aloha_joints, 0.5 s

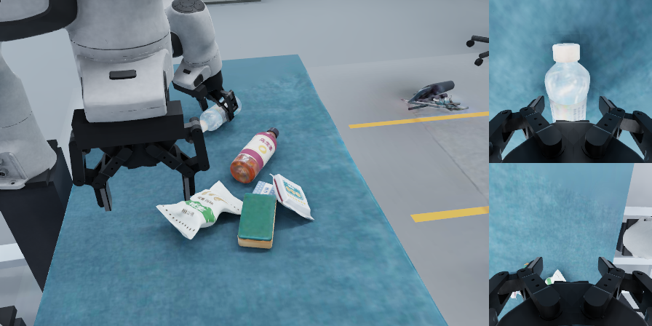R joints -1 -42 0 -155 -1 112 44, 320 -258 300, -2 -1 -100, -100 -1 2, 85. L joints 1 20 12 -144 34 175 72, 489 347 32, 19 17 -97, -66 75 0, 85. Camera 358 -638 642, 16 77 -62, 98 -21 0
[0.022, 0.342, 0.218, -2.513, 0.601, 3.054, 1.257, 1.00, -0.014, -0.727, 0.001, -2.701, -0.017, 1.955, 0.768, 1.00]

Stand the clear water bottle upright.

[-0.022, 0.380, 0.254, -2.488, 0.617, 3.069, 1.207, 0.53, -0.014, -0.727, 0.001, -2.701, -0.017, 1.955, 0.768, 1.00]
